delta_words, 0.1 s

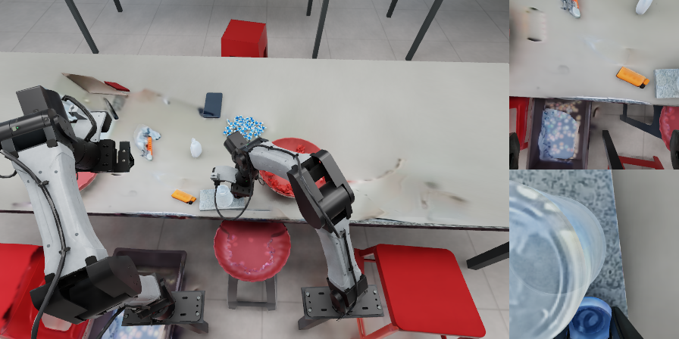R -54 811 451, -27 96 1, 7 1 100, 28. L -339 531 375, -1 89 45, 100 -1 4, 98. Camera 844, 0 83 56, 100 0 0

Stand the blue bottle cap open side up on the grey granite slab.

R right 2 down 4 away 1 tipright 1 close 6 L right 0 tipaway 0
